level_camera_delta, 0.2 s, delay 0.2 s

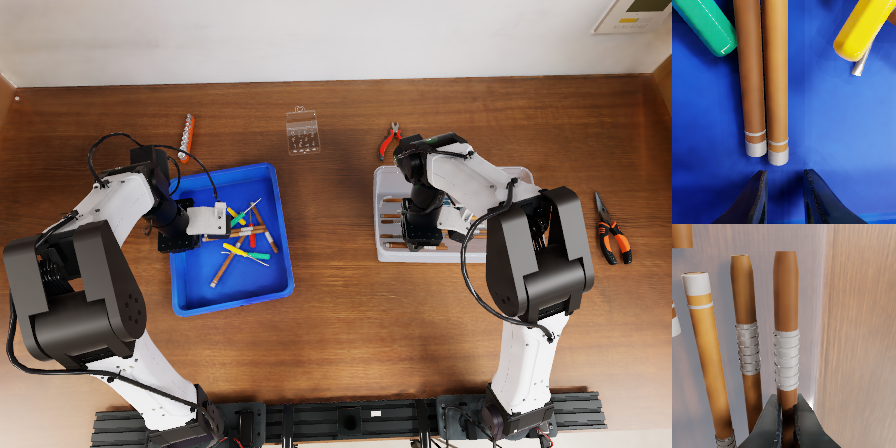R 165 767 254, 0 95 -31, -2 -31 -95, 7. L -287 778 269, 8 100 -1, 13 -2 -99, 19. Camera 794, 1 93 37, 100 -1 0

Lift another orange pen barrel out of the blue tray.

R500500500500500500493 L518501503501499488499
